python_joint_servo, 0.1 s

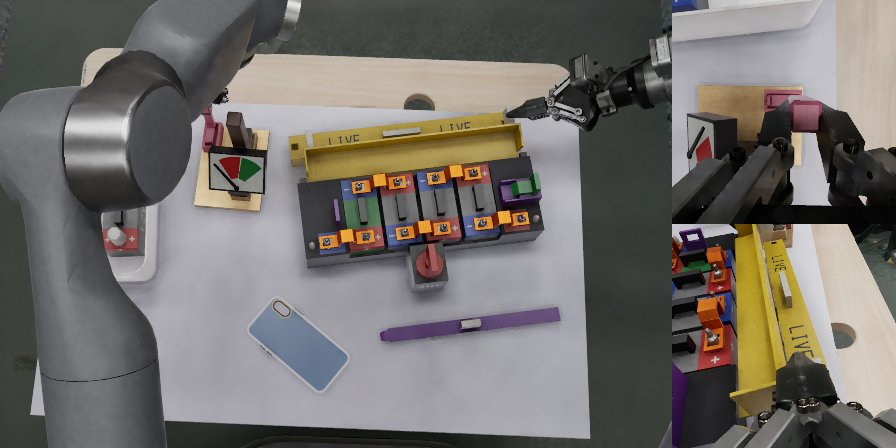R joints -164 -57 87 28 86 30 -84, 586 -190 103, -6 85 -52, 100 7 -1, 0. L joints 123 87 -46 -70 118 -22 -54, 579 248 137, 1 31 -95, 100 -5 0, 16. Camera 108 43 1230, 26 1 -97, 4 -100 0
right.servo_j([-2.856, -0.995, 1.523, 0.490, 1.509, 0.532, -1.467])
right.gripper.move(0.000)
left.servo_j([2.155, 1.519, -0.802, -1.217, 2.065, -0.382, -0.947])
left.gripper.move(0.016)

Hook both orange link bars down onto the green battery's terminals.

left.servo_j([2.168, 1.495, -0.842, -1.218, 2.112, -0.409, -0.957])
left.gripper.move(0.000)
